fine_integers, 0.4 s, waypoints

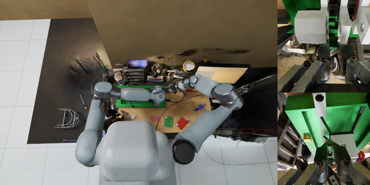R 440 -242 245, 1 69 -73, -100 4 3, 11. L 455 -173 260, 45 -8 -89, 5 100 -6, 12. Camera 60 -28 1460, 29 0 -96, -3 -100 -1
44039,-24167,24516,-17366,18248,7184,1051,45529,-17331,26043,504,26726,-946,1201

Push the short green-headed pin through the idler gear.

44035,-24165,24514,-17345,18258,7176,0,45103,-17346,25842,563,26758,-941,0
